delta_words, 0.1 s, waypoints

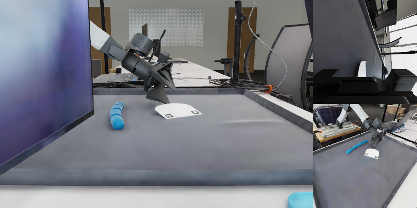R 37 143 870, 81 46 -37, 29 -85 -44, 52. Camera 193, 0 19 98, 100 0 0

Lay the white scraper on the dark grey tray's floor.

R left 15 up 37 away 19 tipaway 1 cw 1 open 1
